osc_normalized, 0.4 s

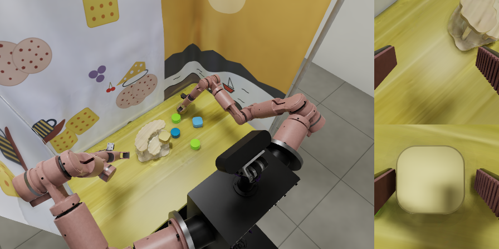R 630 -297 23, 43 11 -90, 24 -97 0, 76. L 484 204 204, 41 -34 -85, -65 -76 0, 80. Camera -143 292 1226, 44 -36 -82, -63 -78 0

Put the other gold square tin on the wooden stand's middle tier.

[0.006, 0.001, -0.010, 0.002, -0.009, -0.001, 0.23, 0.000, 0.000, 0.000, 0.000, 0.000, 0.000, -1.00]
